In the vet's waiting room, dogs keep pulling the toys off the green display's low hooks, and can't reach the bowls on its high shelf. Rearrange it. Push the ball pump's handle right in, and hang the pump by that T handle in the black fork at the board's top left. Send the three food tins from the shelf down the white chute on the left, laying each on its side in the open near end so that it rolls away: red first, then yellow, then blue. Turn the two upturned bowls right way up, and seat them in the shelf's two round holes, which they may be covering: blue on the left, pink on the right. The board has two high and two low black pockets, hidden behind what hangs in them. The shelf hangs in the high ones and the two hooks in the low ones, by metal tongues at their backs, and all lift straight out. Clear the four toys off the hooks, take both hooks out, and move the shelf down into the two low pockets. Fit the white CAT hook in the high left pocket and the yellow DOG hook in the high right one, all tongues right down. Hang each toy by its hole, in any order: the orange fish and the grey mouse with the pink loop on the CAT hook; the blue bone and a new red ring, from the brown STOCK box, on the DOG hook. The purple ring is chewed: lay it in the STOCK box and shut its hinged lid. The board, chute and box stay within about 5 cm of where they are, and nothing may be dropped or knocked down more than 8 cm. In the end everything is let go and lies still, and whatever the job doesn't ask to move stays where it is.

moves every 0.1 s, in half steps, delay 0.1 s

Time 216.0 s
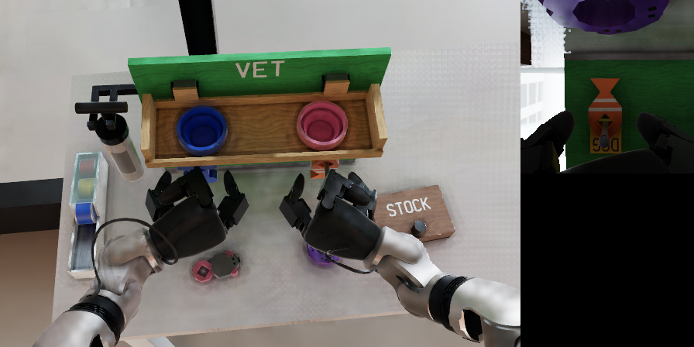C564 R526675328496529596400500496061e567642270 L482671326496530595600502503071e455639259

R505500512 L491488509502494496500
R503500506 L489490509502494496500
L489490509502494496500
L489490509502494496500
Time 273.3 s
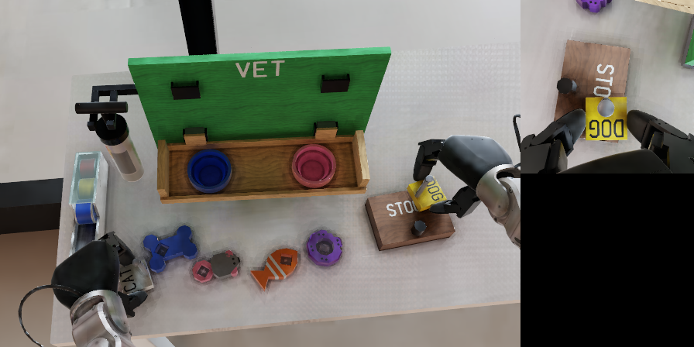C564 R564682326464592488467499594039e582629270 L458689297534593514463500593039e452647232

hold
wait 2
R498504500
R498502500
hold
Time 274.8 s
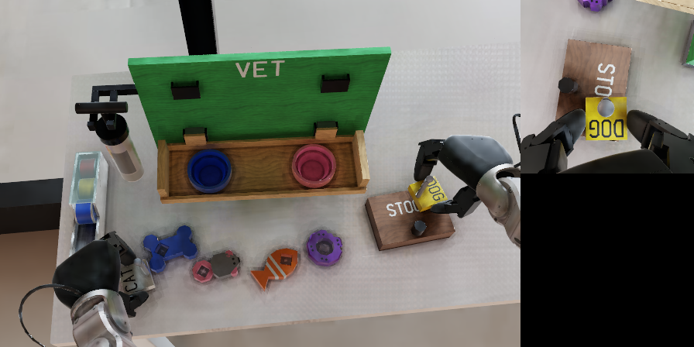C564 R565681326466593488466500594039e583628269 L459687297535593513464500593039e452647232

R463438505525480488490 L506436525520528528490
R451436510536472481490 L511442529525538534490
R449434509542468478490 L513446529525540536490
R449430507546466476490 L515446530527540537490
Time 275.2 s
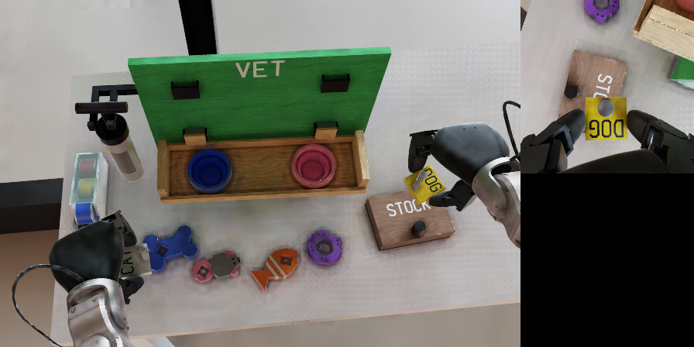C564 R560672325475597497454491589039e587623267 L460677301523596518481487597039e448643233

R451428508547468474490 L515446530527540537490
R449426509549468474490 L516448528529538537490
R449424509549468474490 L516448528529538537490
R453424508549468474490 L516452526527534535490
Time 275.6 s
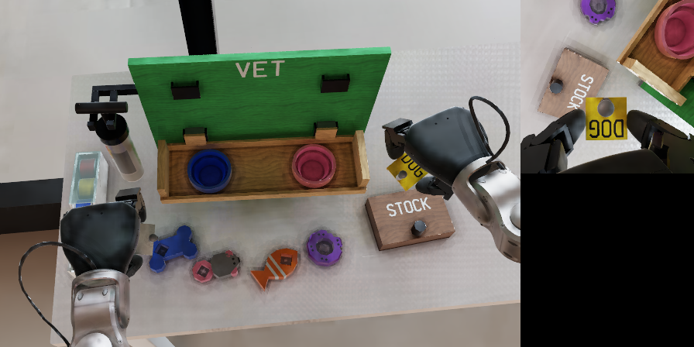C564 R551661326489598518436479574039e589619267 L463668306508595529509471595039e444638235

R455426508549468474490 L516454524525532534490
R455428510551468474490 L516454524527534535490
R455428510551470474490 L516450526529536537490
R457430512551470474490 L518450528531536537490
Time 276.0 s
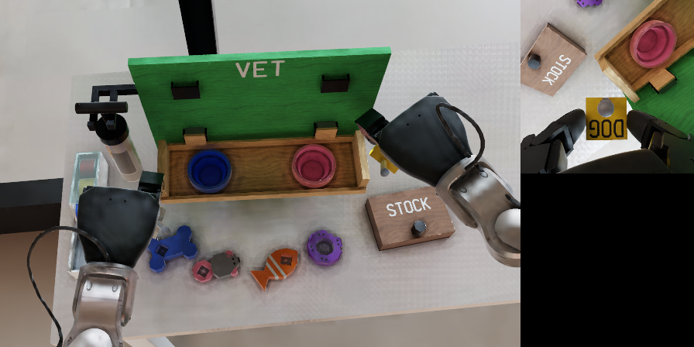C564 R543649327499589546418473550039e589616268 L467659310496590544540461583039e442634238

R457432512551470474490 L517452530531536539490
R459438514549472474490 L515454530529534539490
R457442512549470472490 L513454529529534539490
R459448514549472472490 L515454532529534539490
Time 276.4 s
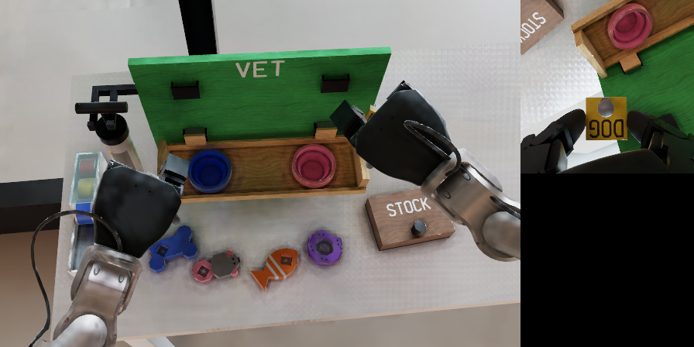C564 R537640329502575566408475530039e587614270 L471653314490580559562459567039e441631241

R460452518549472472490 L515454532530532541490
R462458521549474472490 L515454533531532539490
R466462523549474472490 L513454535529530539490
R472470524547476474490 L511452539529530539490
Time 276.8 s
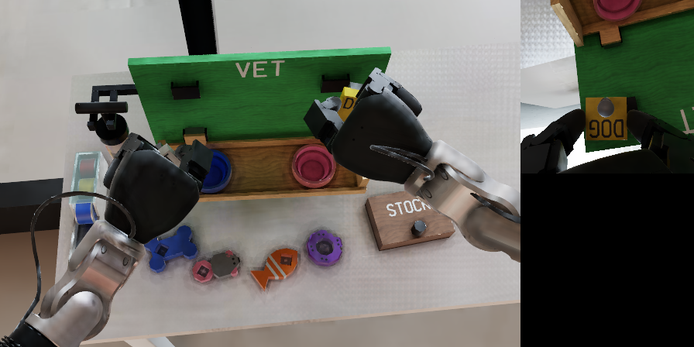C564 R530634332499554584401486508039e584613273 L475645320487566574583466544039e441627246

R474476526542480476490 L510452541529530539490
R484482519528488484490 L510454545528530541490
R493484511515496493490 L512454547527530539490
R497484506506498501490e500506500 L510454547527528539490
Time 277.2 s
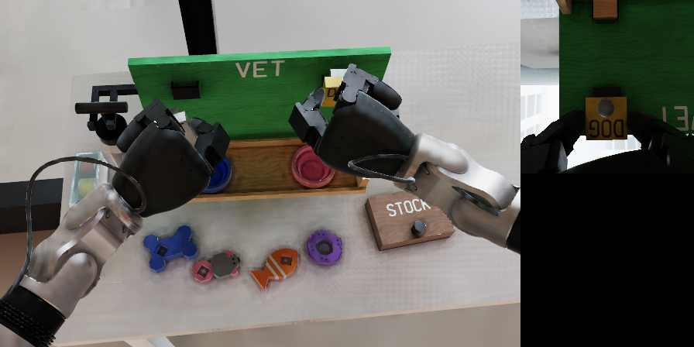C564 R526632335495537593400499495039e582614276 L479637327490548587596483520039e442623253

R498484504e500508500 L508456547525526536490
R498482504 L501470532516514522490
R498480504506500503490 L492484517507504509490
R498482504 L489488507
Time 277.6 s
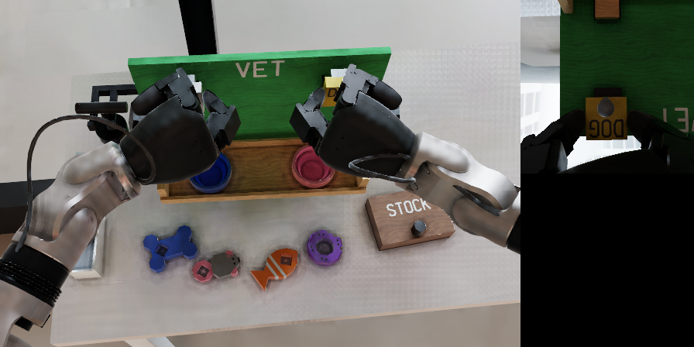C564 R526632335495536593400500495039e582615276 L482632333496536593600500504039e445620260

R498484504 L493484505
R498484504 L493482507504498496490
R498484504 L493482507504496496490
R498484504 L495482508504496496490
R498484504 L495480506504498496490
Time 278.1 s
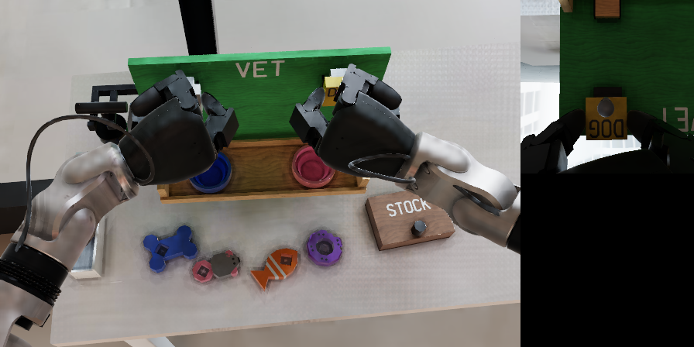C564 R526632335495536593400500495039e582615276 L481633333495537593600502504039e445620260

R498488504 L495480506504498496490
R498492502 L495480506504498496490
R500494502 L495480506504498496490
R500496502 L495480506504498496490
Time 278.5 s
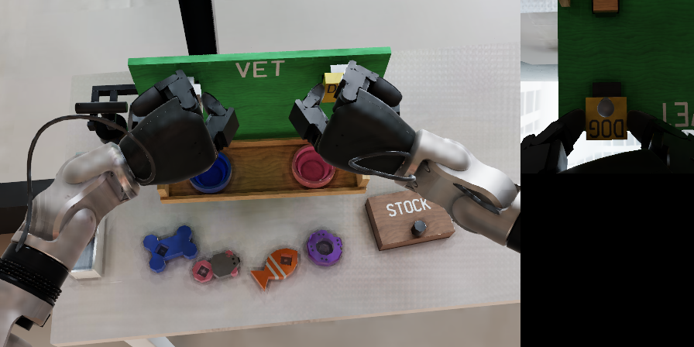C564 R526631335495535593400499495039e582615276 L481633333495537593600502504039e445620260

R498496500 L493480505504498496490
R498494500 L493484505504498496490
R498496500 L494488503
R498496500 L496490504
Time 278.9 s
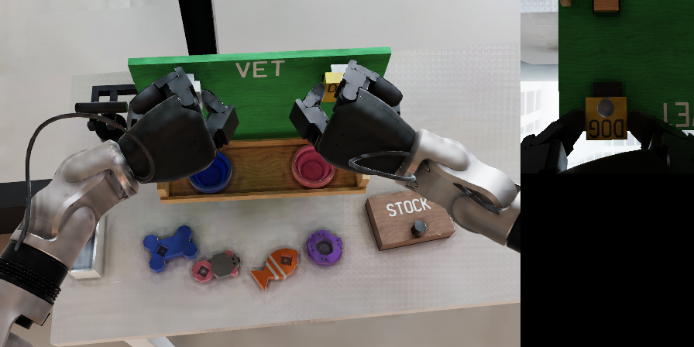C564 R526631336495535593400499495039e582615276 L481632333495536593600501504039e445620260

R498496500 L496490504
R498494500 L496490504
R498496500 L496490504
R498496500 L496490502
R498496500 L496490504
R498496500 L498490502
R498496500 L498490502
R498496500 L498490504
L496490504
L496490504
L496490504
L496492502
R501502506 L497492508
R501504510 L499492512
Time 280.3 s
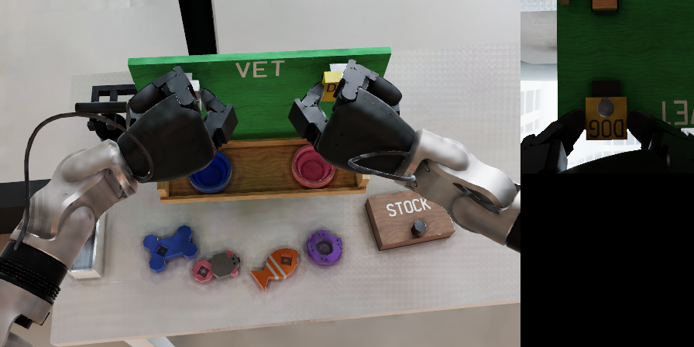C564 R526631336495535594400499495039e581615276 L481631334495536593600501504039e445620260

R501506514 L497496516
R503510514 L497502516
R503514510 L497508510
R503518506 L497508506
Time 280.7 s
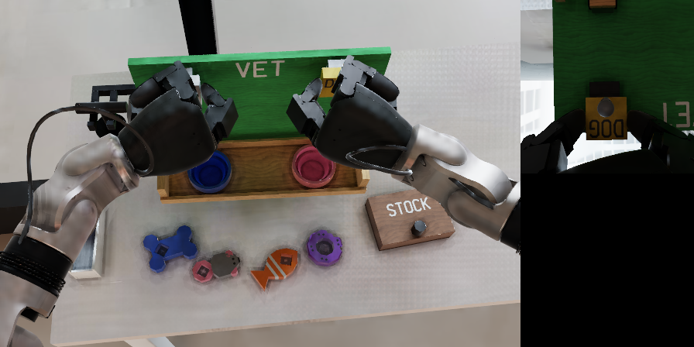C564 R525631338494534594400498495039e580616277 L481632336496536593600500505039e446620261

R504520502 L498506504
R504524500 L498510502
R506524501 L496512502
R506522501 L498510502
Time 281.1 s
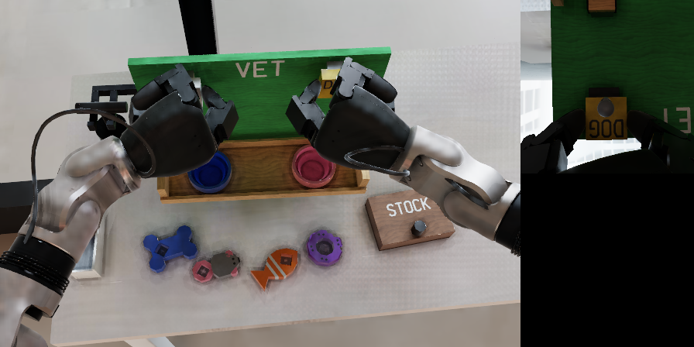C564 R525633338494534594400498494039e580617277 L481634336495535593600501505039e447621262

R504524500 L498512502
R504526500 L498514502
R504526500 L498512502502498498490
R500500500500500500490 L500500500500500500490
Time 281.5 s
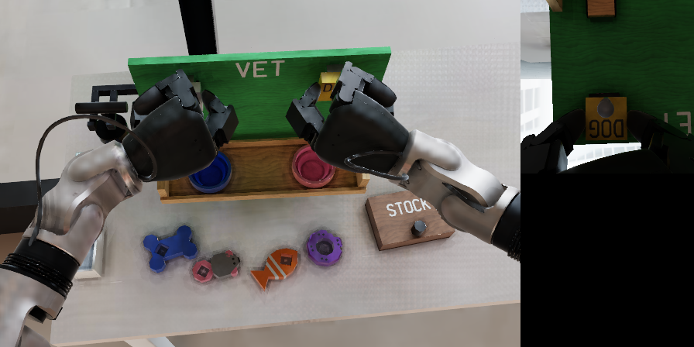C564 R525634338494532594400497494039e579618277 L481636336495535593600500505039e447622262

L500500500
hold
hold
hold
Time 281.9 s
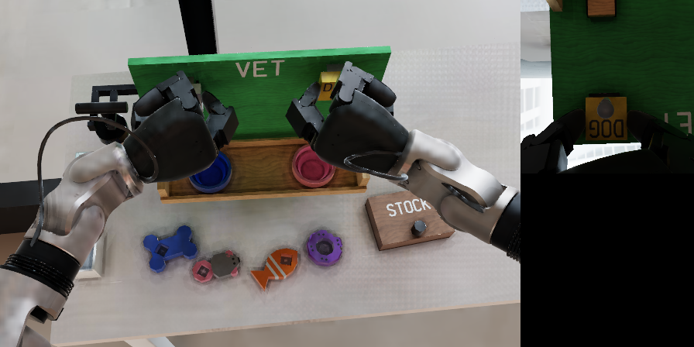C564 R525634338494532594400498494039e579618277 L481636336495535593600501505039e447623262

R502506502
R504510502498500498490
R504512502496500498490
R504514500494500497490
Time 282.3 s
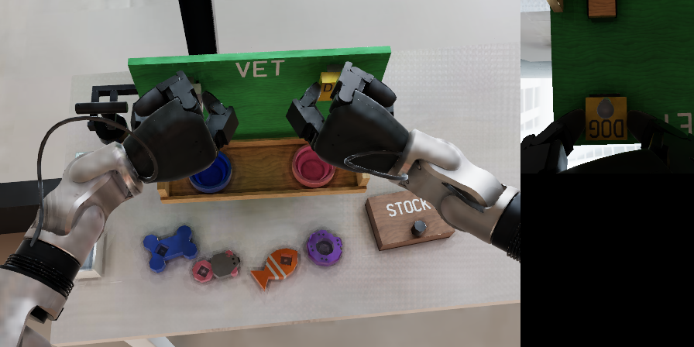C564 R525634338494532594400498494039e579618277 L481636336495535593600501505039e447623262

R502514500494500497490
R502514500494500497490
R502514500
R502514498
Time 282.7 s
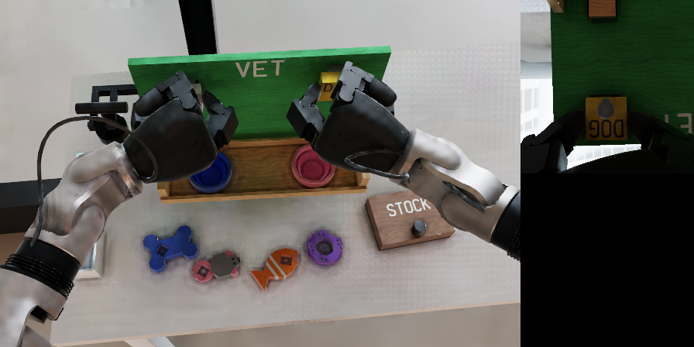C564 R525635338493533594400498494039e579618277 L481636336495535593600501505039e447623262

R502514498
R502514500
R502514500
R502514500
R502506498494500495490
R502498498494500495490
R502490498494500497490
R502482498
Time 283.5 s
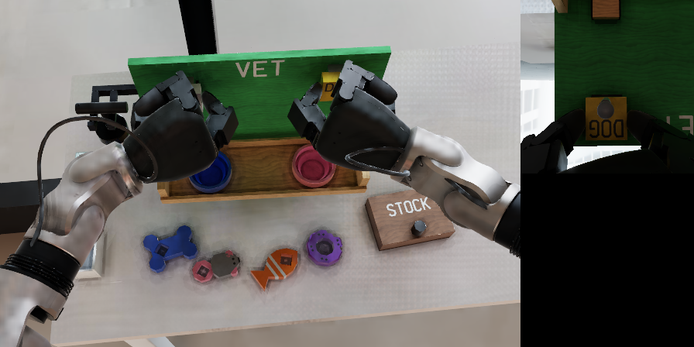C564 R526634338494535594400500494039e580617277 L481636336495535594600501505039e447623262

R502488500
R502494500
hold
hold
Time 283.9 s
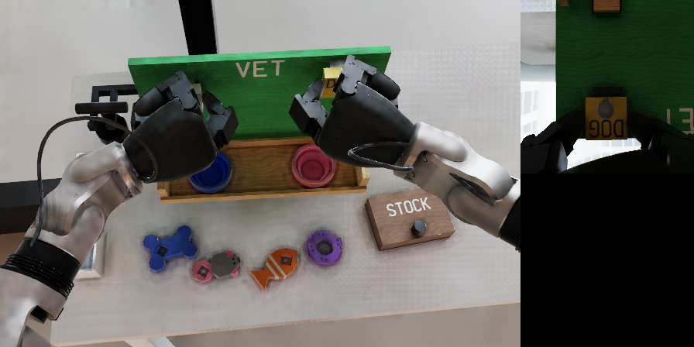C564 R526633338494536593400500494039e580615277 L481636336495535594600501505039e447623262

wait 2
R500502502 L500506500
R497502506 L500510500502498500490
R497508506 L500514500504498500490
R498514504 L500518500
R500512502 L500514500
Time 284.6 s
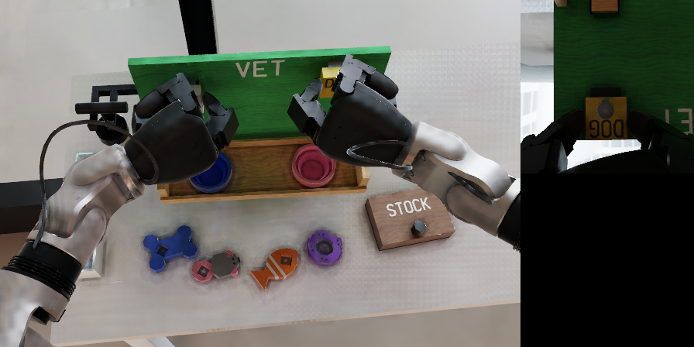C564 R525633338493536593400499493039e580616277 L481638336495534594600500505039e447623262

R502516502 L500510500
R504522500502502498490 L500510500
R504522500 L500510498
R504526500 L500510498
